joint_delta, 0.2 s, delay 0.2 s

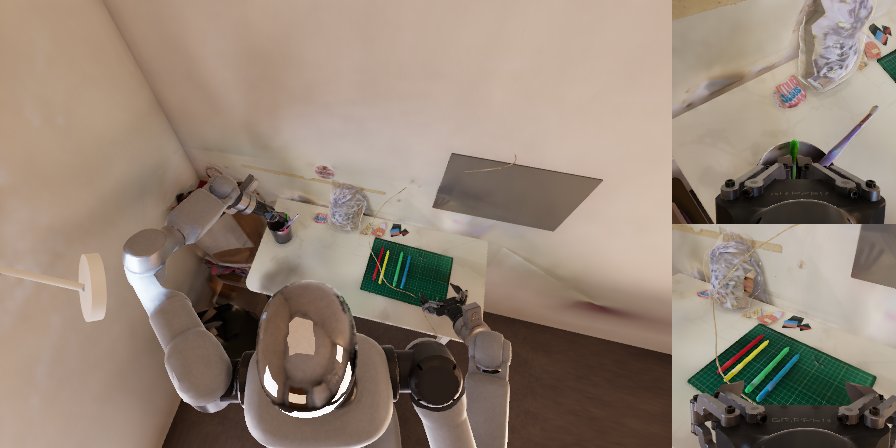R joints -121 74 72 134 20 -32 -38, 297 -347 163, 79 21 -58, 25 -97 -1, 102. L joints -13 -51 77 -57 -70 32 47, 612 138 90, 10 -57 -81, -79 -54 29, 5. Camera -121 -45 1330, 50 0 -87, -4 -100 -2

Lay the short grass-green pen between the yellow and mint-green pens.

L483506500487502515503495
